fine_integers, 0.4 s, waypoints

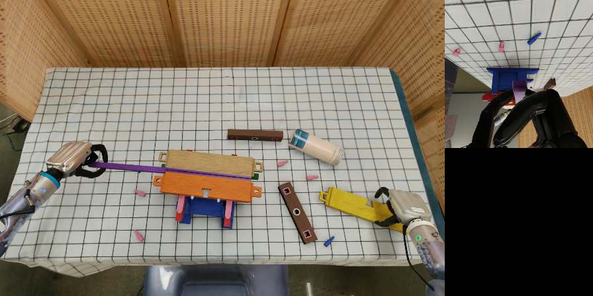R 328 -492 51, 3 51 -86, 96 -25 -12, 73, tips -27 88 124, -39 147 137, -40 85 90, -52 87 72, -66 87 59. L 433 311 142, -4 -74 -68, 100 -6 1, 15, tips 14 98 105, 39 114 134, 33 85 81, 45 87 64, 61 89 53. Camera 204 -32 850, 37 1 -93, 1 -100 -1
32798,-49196,5079,-21511,-16091,-4753,7294,-2720,8783,12425,-3864,14688,13717,-4028,8517,8964,-5160,8654,7229,-6599,8703,5919,43307,31122,14225,17948,16800,-7829,1530,1375,9785,10486,3889,11423,13404,3307,8505,8148,4458,8680,6405,6057,8856,5328

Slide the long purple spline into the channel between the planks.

32801,-49208,5079,-21526,-16062,-4749,7818,-2662,8963,12252,-3885,14558,13724,-4028,8517,8963,-5163,8654,7233,-6599,8703,5919,43704,30764,14533,17991,16755,-7848,0,1400,9763,10557,3876,11307,13357,3307,8505,8148,4454,8681,6400,6057,8856,5328
